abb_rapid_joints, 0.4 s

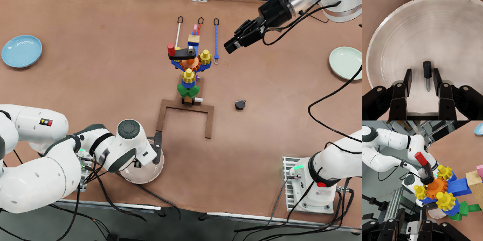R joints 29 -27 6 -127 62 98 -53, 218 -86 535, -43 74 -52, 80 5 -60, 31. L joints -3 -37 -105 -161 -77 145 51, 17 202 23, 3 2 -100, -100 -3 -3, 37. Camera -283 21 1153, 39 2 -92, 8 -100 1
T_ROB_R: MoveAbsJ [29.3,-27.1,5.9,-127.0,61.8,98.0,-53.0], vmax, fine, tool0;
T_ROB_R: g_MoveTo 30.8;
T_ROB_L: MoveAbsJ [-2.5,-36.8,-104.8,-160.9,-77.2,144.7,51.2], vmax, fine, tool0;
T_ROB_L: g_MoveTo 37.0;

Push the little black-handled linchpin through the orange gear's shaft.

T_ROB_R: g_MoveTo 30.2;
T_ROB_L: MoveAbsJ [1.0,-36.4,-108.1,-159.4,-80.6,145.1,54.4], vmax, fine, tool0;
T_ROB_L: g_MoveTo 36.8;
